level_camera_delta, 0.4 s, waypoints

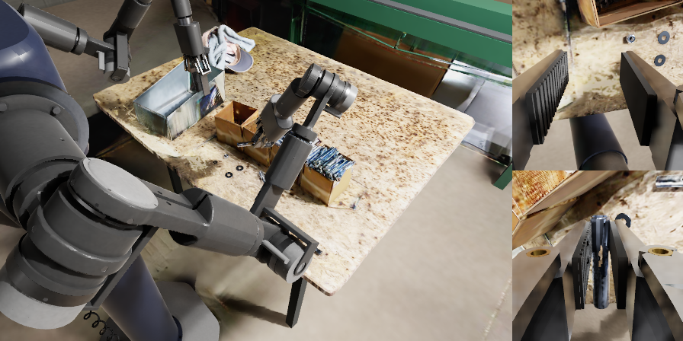R 2 621 710, -30 85 42, 23 50 -84, 12. L -167 561 887, 15 97 -18, 66 -23 -72, 34. Camera 766, 0 72 69, 100 0 0

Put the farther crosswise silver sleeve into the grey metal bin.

R457481563530471495498 L565504404491510490502
